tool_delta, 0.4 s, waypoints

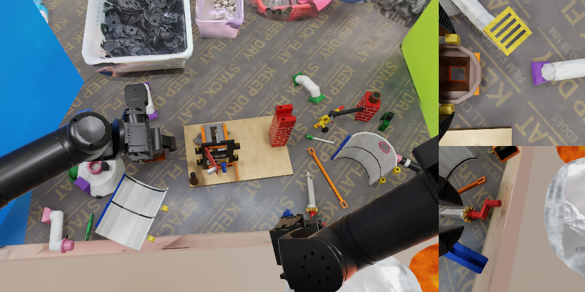R 213 791 166, 38 83 40, -90 44 -4, 25. L -180 826 372, -3 97 26, 99 0 13, 89. Camera 873, 0 91 42, 100 0 0

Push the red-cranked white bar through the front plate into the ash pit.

R542485525520495496501 L500500500500500500459
